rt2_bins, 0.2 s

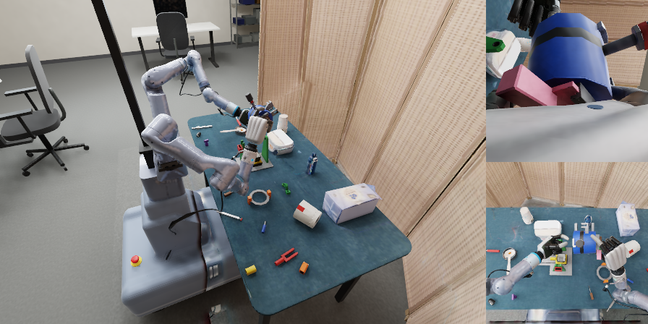R 425 -111 363, 55 81 -19, 6 19 98, 85, tips -14 89 129, -23 160 134, -28 82 82, -48 88 81, -64 89 70. L 453 -7 302, 5 -93 36, 84 -16 -52, 24, tips -17 107 106, -2 128 134, 8 89 66, 27 85 67, 45 85 61. Camera 66 -923 873, 24 73 -65, 95 -32 -1

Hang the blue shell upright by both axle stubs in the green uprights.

0 128 128 128 128 128 128 159 128 128 128 128 128 128 128 128 128 128 128 128 128 128 128 131 126 131 123 132 130 194 128 128 128 128 128 128 128 128 128 128 128 128 128 128 128
